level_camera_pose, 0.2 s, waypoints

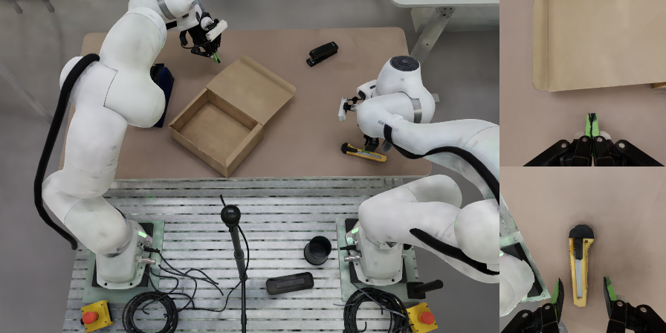R 348 1116 552, -3 99 -14, 25 14 96, 54. L -136 1094 865, 36 88 -30, -64 0 -77, 0. Camera 1174, -2 92 39, 100 2 0
R587779388497599486525514596054 L466774466536588470436500423000

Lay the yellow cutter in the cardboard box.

R587779388497599487525514596054 L466774466536588469435500424000
